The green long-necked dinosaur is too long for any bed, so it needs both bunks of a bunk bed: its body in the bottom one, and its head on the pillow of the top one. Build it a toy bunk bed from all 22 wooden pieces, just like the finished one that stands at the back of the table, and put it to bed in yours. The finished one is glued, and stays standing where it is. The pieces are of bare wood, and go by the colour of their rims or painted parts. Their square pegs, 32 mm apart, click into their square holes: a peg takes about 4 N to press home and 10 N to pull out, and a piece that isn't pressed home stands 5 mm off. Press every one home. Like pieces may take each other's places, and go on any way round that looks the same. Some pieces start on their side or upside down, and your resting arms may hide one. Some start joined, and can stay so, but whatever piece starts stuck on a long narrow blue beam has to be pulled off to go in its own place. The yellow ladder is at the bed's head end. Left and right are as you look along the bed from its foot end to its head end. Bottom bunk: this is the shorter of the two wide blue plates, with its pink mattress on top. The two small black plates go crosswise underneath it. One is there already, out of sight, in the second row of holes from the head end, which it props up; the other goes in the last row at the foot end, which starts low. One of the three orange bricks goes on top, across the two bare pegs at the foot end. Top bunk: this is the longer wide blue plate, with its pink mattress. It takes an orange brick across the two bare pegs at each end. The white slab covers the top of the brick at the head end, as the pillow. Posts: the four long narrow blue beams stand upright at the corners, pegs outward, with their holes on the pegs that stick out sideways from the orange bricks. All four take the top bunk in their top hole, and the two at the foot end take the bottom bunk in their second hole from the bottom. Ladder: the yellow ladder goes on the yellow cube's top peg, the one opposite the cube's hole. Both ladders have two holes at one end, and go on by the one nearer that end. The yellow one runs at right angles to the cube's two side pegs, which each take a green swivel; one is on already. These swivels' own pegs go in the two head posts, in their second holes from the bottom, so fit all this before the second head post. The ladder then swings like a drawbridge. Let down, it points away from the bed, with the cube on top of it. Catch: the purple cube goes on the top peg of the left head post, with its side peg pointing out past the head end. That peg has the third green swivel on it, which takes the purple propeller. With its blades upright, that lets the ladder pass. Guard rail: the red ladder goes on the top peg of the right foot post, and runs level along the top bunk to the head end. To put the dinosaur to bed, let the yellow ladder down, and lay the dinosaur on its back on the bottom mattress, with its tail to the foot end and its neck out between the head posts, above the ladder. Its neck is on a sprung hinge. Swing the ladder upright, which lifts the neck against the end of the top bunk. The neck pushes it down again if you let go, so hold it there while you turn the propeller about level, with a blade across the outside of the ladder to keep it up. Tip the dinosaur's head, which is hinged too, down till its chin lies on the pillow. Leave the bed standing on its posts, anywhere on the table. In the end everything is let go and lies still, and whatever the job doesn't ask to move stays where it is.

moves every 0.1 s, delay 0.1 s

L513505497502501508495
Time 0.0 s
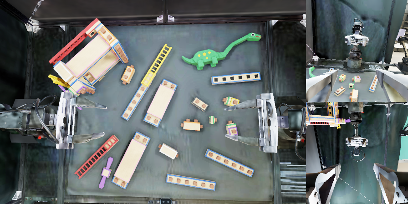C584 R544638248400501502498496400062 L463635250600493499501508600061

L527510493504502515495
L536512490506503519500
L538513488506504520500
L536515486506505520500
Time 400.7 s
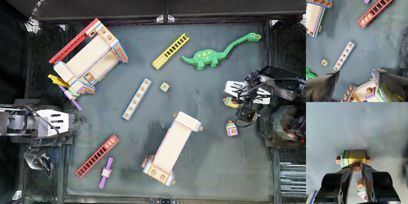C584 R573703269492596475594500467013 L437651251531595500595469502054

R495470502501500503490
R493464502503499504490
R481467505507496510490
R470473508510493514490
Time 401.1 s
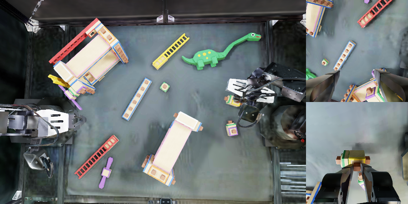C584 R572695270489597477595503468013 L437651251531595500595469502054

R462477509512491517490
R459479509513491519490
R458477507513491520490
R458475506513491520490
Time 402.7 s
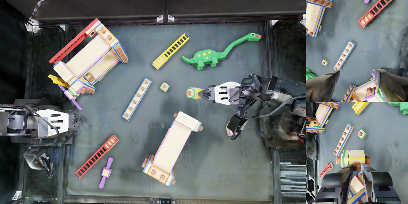C584 R532668273433574504574566513013 L437651251531595500595469502054

R477469496508496515490
R477468494508496515490 L514499506502496495500
R476465494510496516490 L528497513503492491500
R480469494509496514490 L527497512503492491500
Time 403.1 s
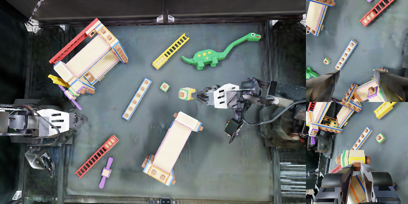C584 R526661271423563506563574523013 L439651252534594501594465503054

R481469493509496514490 L529496514503491490500
R481469492509497514490 L533493516503491488500
R481469492508497514490 L533493516503491488500
R481470489509496514490 L534490518503491487500
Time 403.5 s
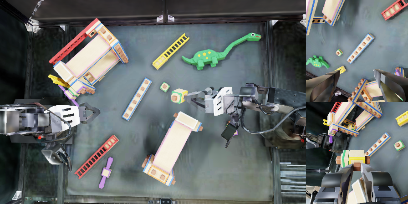C584 R518652267413549508549580536013 L451649258546588510587453512054

R480472489510496515490 L536488518503492485500
R481474489510497514490 L534488517503492486500
R483476487510497514490 L534486517503493485500
R484477486510497513490 L536484517503493484500
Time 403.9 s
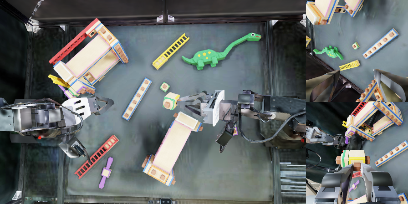C584 R512645263407535508535581547013 L462647263558579518578439517054

R486479485510496512490 L533484517503494485500
R487480483511496512490 L534482516503495484500
R487481482512496513490 L535480516503495483500
R488482482510497513490 L533481514502496484500
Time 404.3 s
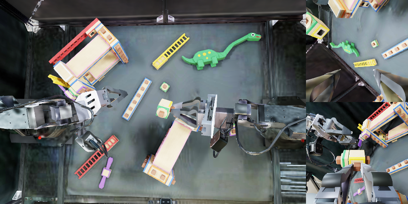C584 R508641258403524507523578557013 L472643268568569524567428519054

R490486479511497513490 L533479513502497483500
R492489477512497513490 L534477512502498481500
R494491479511497511490 L530478510502499483500
R495491476512497511490 L531476508502501482500
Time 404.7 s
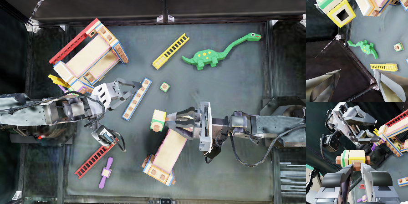C584 R504637250401509504510572568013 L484638273579555528552416519054

R496492472513497512490 L534474506501502480500
R498494476510497511490 L527477504501502483500
R501495471511497512490 L527476501500505482500
R503497467514496513490 L530474498500507480500
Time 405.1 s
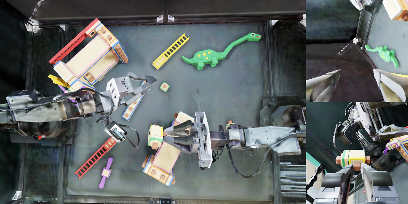C584 R502635241400497500498563578013 L495633275588539527535408516054

R504496473511497511490 L523478499500505484500
R507496472510497511490 L520479494500507486500
R509497469512497513490 L521479490500510485500
R509498471510497511490 L518481492499508486500
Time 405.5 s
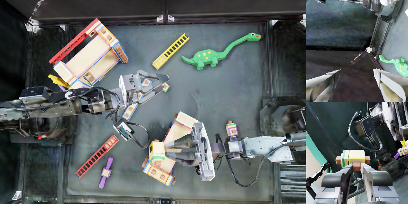C584 R503636230401485495488551585013 L504629274595523519521403514054

R506497483506498507490 L517481489497510484500
R504496497502500504490 L518481485493512483500
R503495502 L517484480493516484500
R503496502 L513486477494518485500
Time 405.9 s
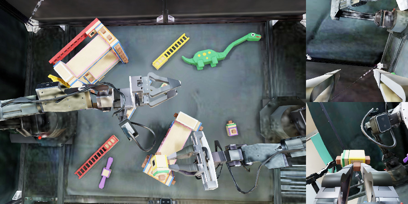C584 R504636224403479491482544588013 L512626270600508505507401515054

R503496502 L508489475494520487500
R503496502 L505491474494521489500
R502496502 L500494474493521491500
R502496501 L497496474493522492500
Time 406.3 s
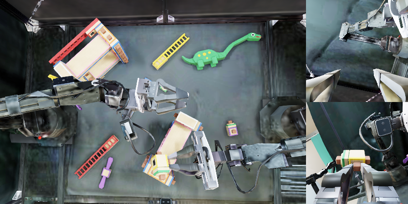C584 R505636225403478491482544588013 L517626261597494478499403523054

R501496501 L493497475492522494500
R501498501 L490499476492522495500
R501498501 L486500477491522496500
L484501478491522497500
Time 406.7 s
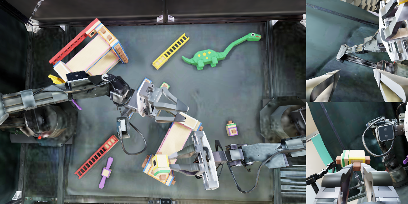C584 R505635225403477491482543588013 L515629252588486454502405532054

L481502480491522499500
L479502481491522500500
L476503484491521501500
L475502486491521501500
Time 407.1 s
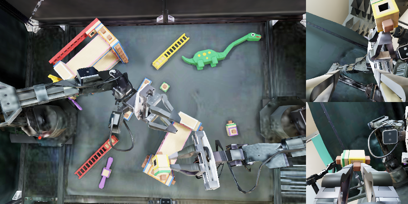C584 R505635225403477491482543588013 L510633245573481435512409540054

L473503488491521502500
L472504491491521503500
L480500494494514502500
L482498496495512502500
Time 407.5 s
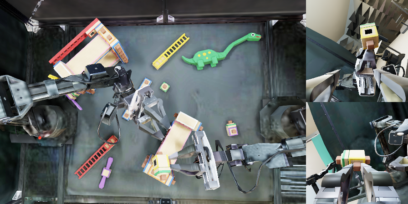C584 R505635225403477491482543588013 L503636242559477423524414545054

L482498496495512502500
L481498497495512502500
L485497499496508502500
L490495496497506501500
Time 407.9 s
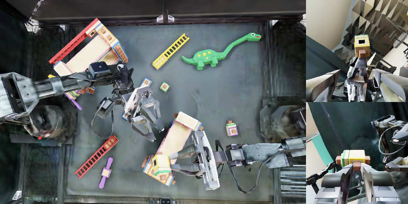C584 R505635225403477491482543588013 L497638241548473416534418546054

L493494493498506501500
L493493490498506501500
L493493489498506501500
L493493487498506501500
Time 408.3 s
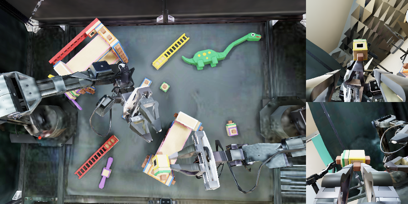C584 R505635225403477491482543588013 L496638239544472415538420546054

L494493487498506501500
L495493490498504500500
L496493493
L496493495
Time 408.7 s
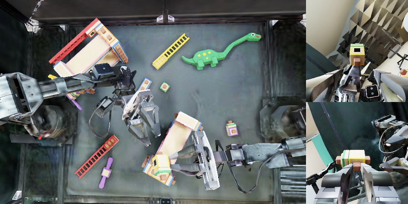C584 R505635225403477491482543588013 L495638237541471413541421546054

L496493496
L496493496
L497493496
L497494496
L497494497
L497496498
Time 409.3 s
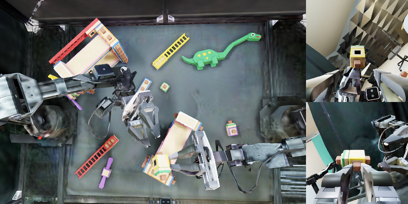C584 R505635225403477491482543588013 L495637236540471413541421546054

hold
hold
hold
hold
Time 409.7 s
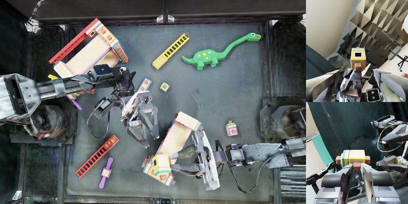C584 R505635225403477491482543588013 L494636236540470413541421546054

hold
L504498492
L507497485
L506496485
L506495486501501499500
L506494488
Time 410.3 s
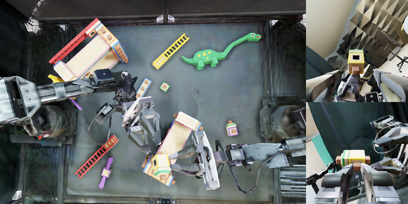C584 R505635225403477491482543588013 L496636231540471413542422546054

L507494489
L506494489
L505495494
L504495495
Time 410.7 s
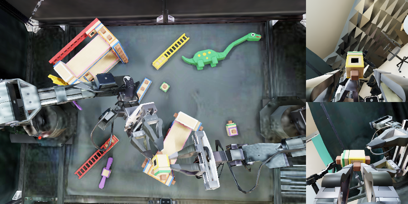C584 R505635225403477491482543588013 L498635228539471413542421545054

L505494494
L505494492
L505493492
L503494495
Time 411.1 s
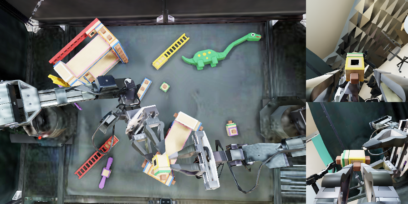C584 R505635225403477491482543588013 L499634226540471413542421545054

L503495498
L502496500
L502496500
L502496500
L502496500
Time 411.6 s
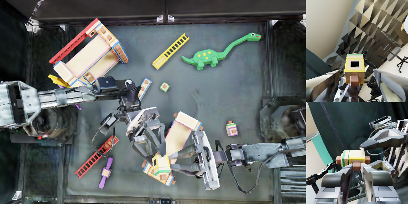C584 R505635225403477491482543588013 L499634225540471413542421545054

L501498500
L501498499500500499460
L500499499500500499460
L500499500500500499460
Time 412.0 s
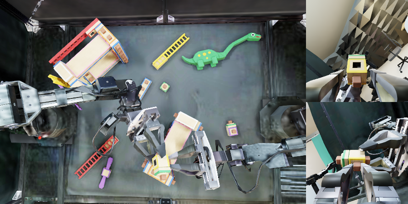C584 R505635225403477491482543588013 L499633225539471413541421545031

L500500500500500499470
L500500500500500499470
L500500500500500500470
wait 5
R500500500500500500524
R500500500500500500524
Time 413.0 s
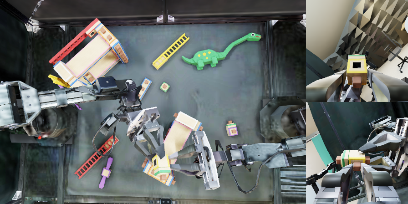C584 R505635225403477491482543588016 L499633225539471413541421545031

R500500500500500500519
hold
hold
hold
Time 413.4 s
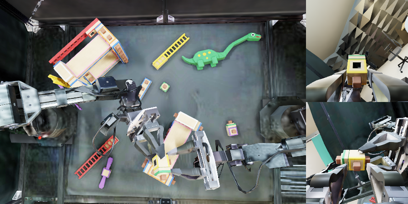C584 R505635225403477491482543588035 L499633225539471413541421545031

hold
R509502500
R517504501
R521503500
R516502497
R513501496
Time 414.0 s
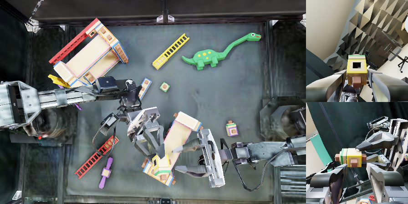C584 R510637226403477492483544588035 L499633225539471413541421545031

R512502497
R512501498
R512501497
R511500497
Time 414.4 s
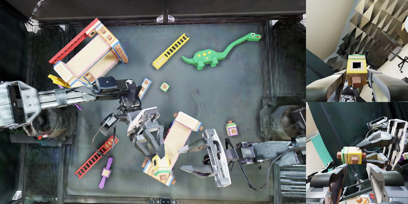C584 R513637226403477492483544588035 L499633225539471413541421545031

R511501497
R510502497
R508501497
R505501497
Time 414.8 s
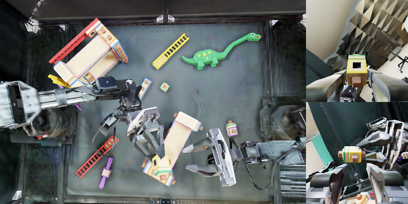C584 R516638227403477492483544588035 L499633225539471413541421545031

R503500496
R502500496
R501500497
R501500497
R501500497
R501500498
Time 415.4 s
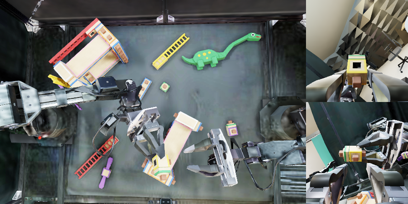C584 R517638226403477492483544588035 L499633225539471413541421545031

hold
hold
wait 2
L498489490498497499490
L496479479497495499490
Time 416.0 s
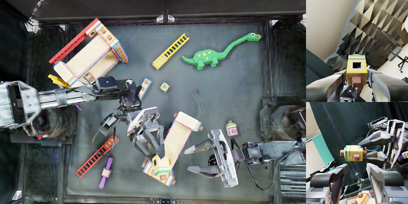C584 R517638226403477492482543588035 L500632225540470413540421546030

L495479476497495500490
L491478476496494501490
L489477477494493502490
L487474475493492502490
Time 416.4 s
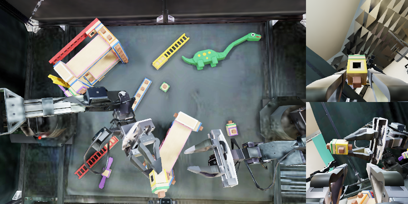C584 R517638226403477492482543588035 L497622216545465418536423553030

L491484481495495502490
R487499502497500496520 L488486484495494504490
R475499505494500492520 L484484486493493506490
R466498509491500490512 L479479480492493507490
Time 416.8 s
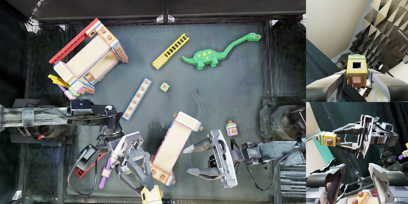C584 R516638225403480491482545588048 L493615210551461423534427560030

R474498511493501493500 L485488484494496505490
R471499513492501492500 L482493488493496508490
R465498515490501490500 L478495491491495511490
R462497518490502490500 L474493489490495511490
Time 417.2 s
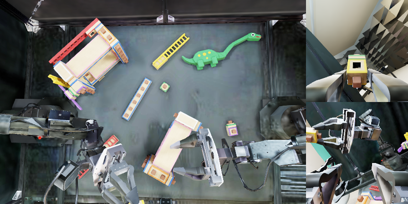C584 R505639228401491492488556582055 L485607204559456432535437570030

R463498523489503489500 L472498489490497513490
R463499524487503488500 L472504494491497515490
R468499523488502489500 L477508496493498513490
R469499526488503489500 L476514497493500514490
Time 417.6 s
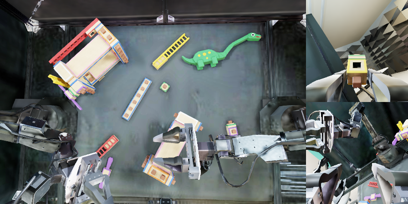C584 R493640234400505494499567574055 L473604200566455439541453578030

R469499529487504488500 L475520497493501517490
R475499526489504490500 L479520497495501515490
R477501530488505490500 L478523497496502516490
R476503533486505488500 L476528498496503518490
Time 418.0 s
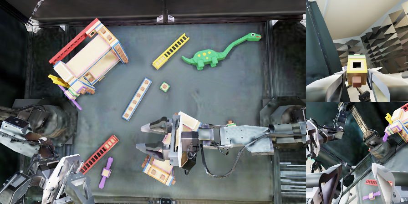C584 R485641240402517496510574566055 L464606200570459442548467581030

R481502528489504491500 L482526497498503514490
R484502531489505491500 L481530496498504514490
R484505533487506489500 L479535497498505517490
R487502528489505491500 L483531495499504514490
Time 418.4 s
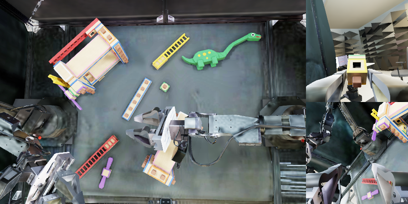C584 R478645249405532498526580554055 L454612200574467441557485581030

R490504532488506491500 L482533494500505514490
R490506534486507490500 L479537495500507516490
R492504528488507492500 L482533495501506514490
R494506533487508491500 L492524496503503508490
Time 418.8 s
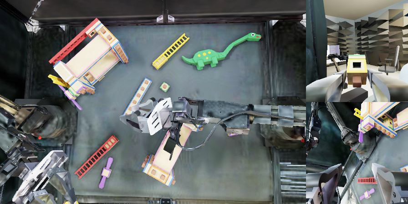C584 R475649258410543499538582543055 L447619199574475438563497577030

R495509535486509490500 L500516496504501503490
R496505527489507493500 L503512496504500501490
R499507531489508492500 L504512497505500501490
R500510533486509490500 L504511497505499501490
